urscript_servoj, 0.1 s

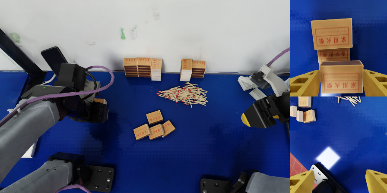R joints -26 82 63 -86 -26 -59, 192 -243 147, -1 50 -86, 49 -75 -44, 61. L joints -1 62 31 -45 1 0, 196 224 50, 25 -2 -97, -1 -100 2, 49. Camera -12 -13 619, 45 11 -89, 11 -99 -7
servoj([-0.4576, 1.4295, 1.1048, -1.5026, -0.4612, -1.0313]) # right
rq_move(88) # right
servoj([-0.0173, 1.0833, 0.5438, -0.7818, 0.0187, -0.0074]) # left
rq_move(121) # left

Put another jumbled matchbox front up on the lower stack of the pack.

rq_move(86) # right
servoj([0.0012, 1.0739, 0.5291, -0.7713, 0.0007, -0.0018]) # left
rq_move(141) # left
